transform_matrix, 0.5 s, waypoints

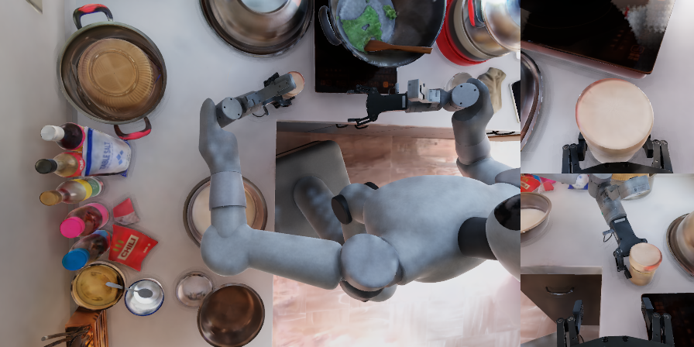R 329 19 153, 25 86 -44, 96 -28 0, 69. L 445 146 22, 12 -87 -47, -99 -14 0, 64. Camera 331 461 898, -12 -17 -98, -31 -93 20
right matrix: 0.127 0.960 0.251 0.329 0.423 -0.281 0.861 0.019 0.897 -0.003 -0.442 0.153; gripper: 0.069
left matrix: 0.068 -0.990 0.122 0.445 -0.470 -0.139 -0.872 0.146 0.880 0.002 -0.475 0.022; gripper: 0.064

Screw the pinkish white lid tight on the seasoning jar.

right matrix: 0.118 0.965 0.235 0.333 0.452 -0.263 0.852 0.027 0.884 0.005 -0.467 0.149; gripper: 0.070
left matrix: 0.039 -0.997 0.073 0.437 -0.472 -0.083 -0.878 0.144 0.881 -0.001 -0.473 0.033; gripper: 0.022
